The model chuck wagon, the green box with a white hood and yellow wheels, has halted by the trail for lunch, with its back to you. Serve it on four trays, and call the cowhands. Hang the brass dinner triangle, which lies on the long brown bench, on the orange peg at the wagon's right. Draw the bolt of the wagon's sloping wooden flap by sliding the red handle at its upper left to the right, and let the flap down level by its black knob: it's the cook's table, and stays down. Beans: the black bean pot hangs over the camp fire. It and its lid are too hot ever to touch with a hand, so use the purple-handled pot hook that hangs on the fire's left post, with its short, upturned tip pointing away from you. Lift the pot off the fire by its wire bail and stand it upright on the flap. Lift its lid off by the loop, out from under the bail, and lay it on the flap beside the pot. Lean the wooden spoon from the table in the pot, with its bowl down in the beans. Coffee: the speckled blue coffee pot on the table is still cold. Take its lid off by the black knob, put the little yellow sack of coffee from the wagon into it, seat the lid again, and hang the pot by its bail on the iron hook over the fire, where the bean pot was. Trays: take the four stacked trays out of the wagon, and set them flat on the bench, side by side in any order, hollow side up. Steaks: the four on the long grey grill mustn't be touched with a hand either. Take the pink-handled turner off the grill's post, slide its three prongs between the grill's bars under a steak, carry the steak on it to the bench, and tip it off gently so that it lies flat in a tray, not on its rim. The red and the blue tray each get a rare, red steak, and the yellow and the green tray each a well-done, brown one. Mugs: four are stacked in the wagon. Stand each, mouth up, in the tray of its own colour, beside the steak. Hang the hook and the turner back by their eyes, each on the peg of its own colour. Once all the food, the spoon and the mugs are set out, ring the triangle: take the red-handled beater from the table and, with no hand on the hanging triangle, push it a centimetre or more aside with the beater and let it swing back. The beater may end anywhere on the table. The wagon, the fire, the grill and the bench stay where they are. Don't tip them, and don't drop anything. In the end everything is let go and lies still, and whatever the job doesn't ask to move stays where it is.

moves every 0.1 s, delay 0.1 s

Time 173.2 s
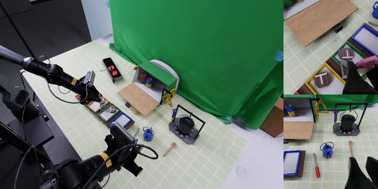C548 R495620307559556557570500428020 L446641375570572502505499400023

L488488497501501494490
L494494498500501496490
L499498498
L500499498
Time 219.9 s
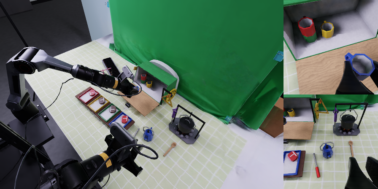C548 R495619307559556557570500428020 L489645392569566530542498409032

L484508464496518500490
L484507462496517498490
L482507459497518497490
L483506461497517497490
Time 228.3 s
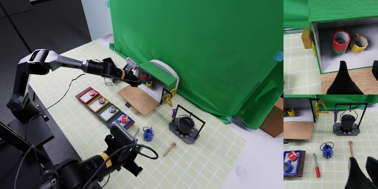C548 R495619307559556557570500428020 L493646413560568543559499420044

L503495515502492498500
L502495514501493499500
L501494513501493499500
L501494513501493499500
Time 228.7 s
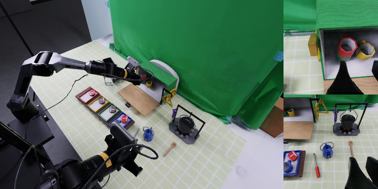C548 R495619307559556557570500428020 L494646416558566548564500423044

L501494512501493499500
L501495509501495499500
L499495507501496499500
L499495505501497499500
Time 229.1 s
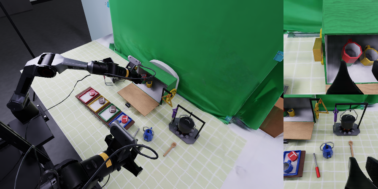C548 R495619307559556557570500428020 L495645419556565551568500426044

L499495504
L498495503
L498495503
L499495503
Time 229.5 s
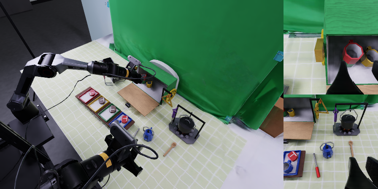C548 R495619307559556557570500428020 L495645419555565552569500427044

L500495502
L500497501
hold
hold
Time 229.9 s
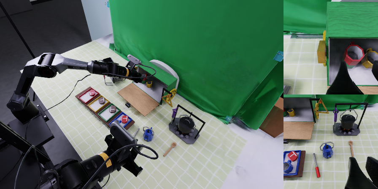C548 R495619307559556557570500428020 L495644420555564553569500428044

hold
L502509501
L504518502
L507517504
L509513505
L510505506
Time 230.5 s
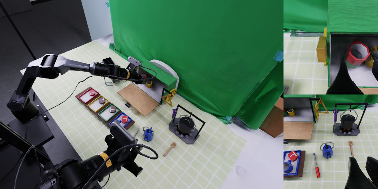C548 R495619307559556557570500428020 L496648421554565554570501429044

L510501506
L510501505
L509503505
L507504504
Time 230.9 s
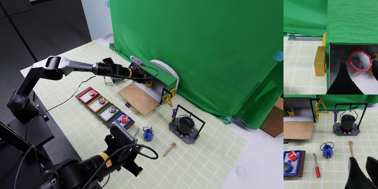C548 R495619307559556557570500428020 L499648424555563554570500429044

L505504503
L503504501
L501504499
L500504499
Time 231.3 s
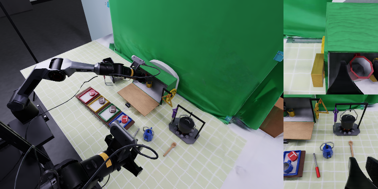C548 R495619307559556557570500428020 L500648425555564554570500429044

L500503499
L500503499499501501493
L500502499500501500493
hold
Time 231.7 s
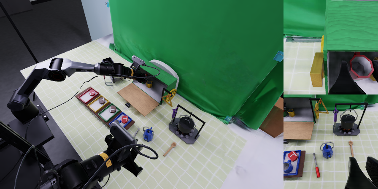C548 R495619307559556557570500428020 L500649425555564553570500428038

hold
hold
hold
L501499500500501500486
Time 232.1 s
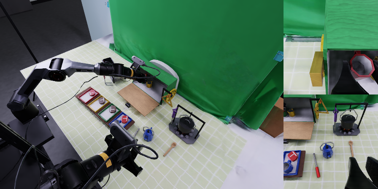C548 R495619307559556557570500428020 L500650425555565553569500428038

L501499500500500500486
L501499500500500500493
L500499500500500499493
L500499500500500500493
L500491500
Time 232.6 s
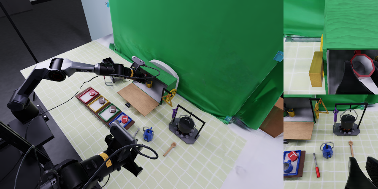C548 R495619307559556557570500428020 L500650425555564553569500428032

L500484500
L500485500
L499489500
L498493500
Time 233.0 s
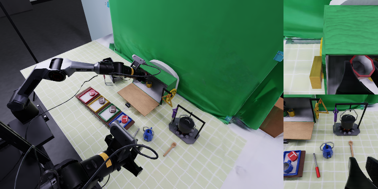C548 R495619307559556557570500428020 L501647425555564553569500427032

L498494501
L498494501
L499494500
L499495500
L499496500
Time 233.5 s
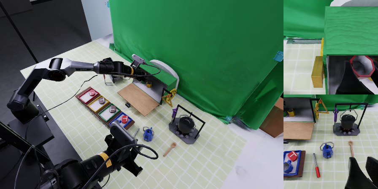C548 R495619307559556557570500428020 L500647425555565553569500428031

L500497500
hold
hold
hold
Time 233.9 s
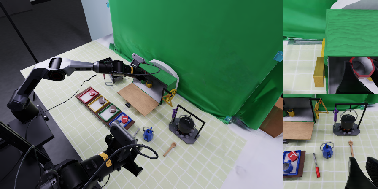C548 R495619307559556557570500428020 L500646425555564553569500428031

hold
L490501490
L479500479
L479500477
L477499474498505500490
L473500474497508502490
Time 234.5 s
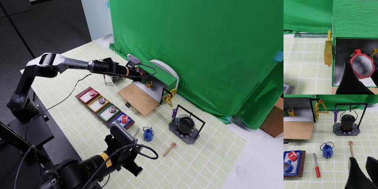C548 R495619307559556557570500428020 L493645421553565554570501429031

L468501476497509503504
L465501479496510504500
L462502480496512504490
L460503482496513504490
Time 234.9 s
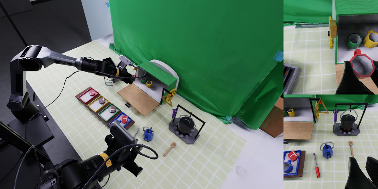C548 R495619307559556557570500428020 L482643414555569546564501423031

L470503488496509503504
L470504489497508502500
L466504488496509501490
L460505485496510501490
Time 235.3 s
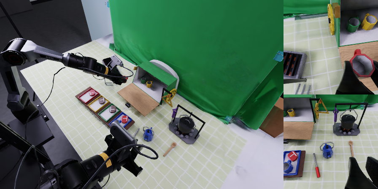C548 R495619307559556557570500428020 L470643411557573538555500417031

L469504488497508500504
L469505488498507499500
L466506487498507498490
L461507486498508498490
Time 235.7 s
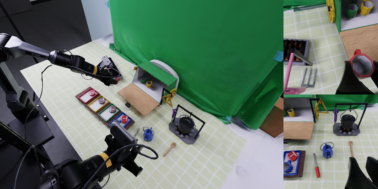C548 R495619307559556557570500428020 L458643408560574531548498412031

L470506489498506499504
L470506489499505498500
L467507487500505497490
L461510486500505497490
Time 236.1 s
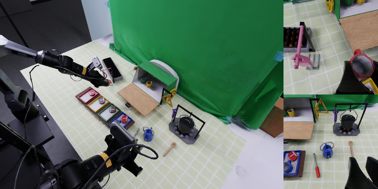C548 R495619307559556557570500428020 L447643404563573526543496410032

L470509489500505498490
L470509489501504498490
L467509488502504497490
L463510487502503496490
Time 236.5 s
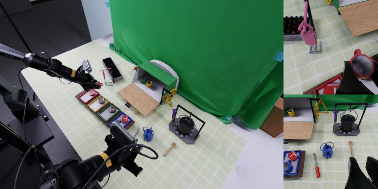C548 R495619307559556557570500428020 L435645401566572524539496408032

L470510490502503497490
L474508491503503497490
L477507491504503497490
L479507491503502497490
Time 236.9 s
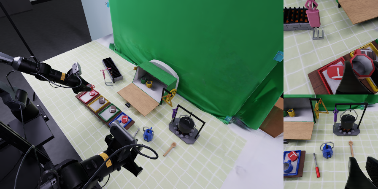C548 R495619307559556557570500428020 L425647399569569524536497407032

L482507493503501497490
L486506495502500498490
L488505496502500498504
L490505496
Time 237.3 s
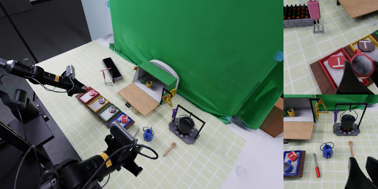C548 R495619307559556557570500428020 L419648397571566525534499406032

L490505496501500499490
L490505497
L490505497501500499490
L492505497
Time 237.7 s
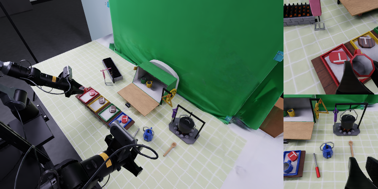C548 R495619307559556557570500428020 L416649396571565526534500406032

L495504498
L497503499
L498503499
L498503499
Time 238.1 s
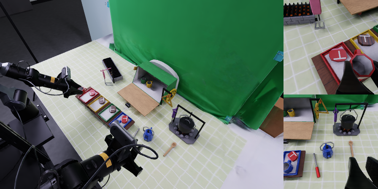C548 R495619307559556557570500428020 L415649396572565526534500406032

L498504499
L499503499
hold
hold
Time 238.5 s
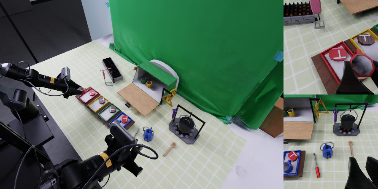C548 R495619307559556557570500428020 L415649395572564526534500406032

hold
hold
hold
L501510500
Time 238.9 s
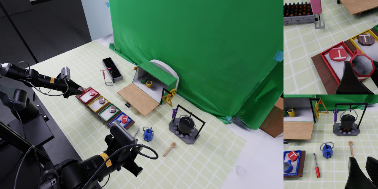C548 R495619307559556557570500428020 L415649395572564526534500406032

L501517500500500500504
L502519500500500500490
L502517500500500500493
L503513500501500499493
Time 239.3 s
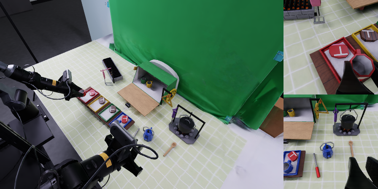C548 R495619307559556557570500428020 L415654395572565526534500406032

L502510500501501499493
L502508499
L501508499
L501509499
